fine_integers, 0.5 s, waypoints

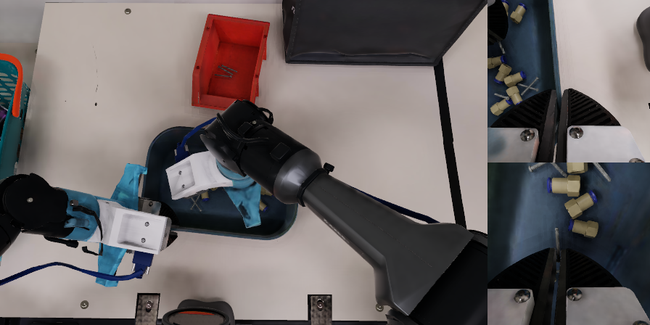R 262 -15 37, 1 1 -100, 96 26 1, 3. L 183 94 66, 0 -53 -85, -97 22 -13, 4. Camera 110 -25 691, 28 0 -96, 1 -100 0
26150,-1540,3722,19063,24961,155,330,18343,9354,6642,16629,-21680,6162,417

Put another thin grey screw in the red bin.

38272,-1736,11446,21803,21485,4493,0,18357,9348,6643,16629,-21657,6180,0
